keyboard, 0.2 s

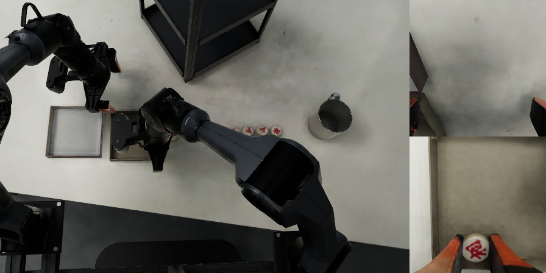R -42 841 222, -11 99 -3, -5 3 100, 26. L -147 829 351, 32 95 -2, 6 0 100, 100. Camera 858, 9 96 28, 100 -9 0

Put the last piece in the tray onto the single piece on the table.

R> r2 x11
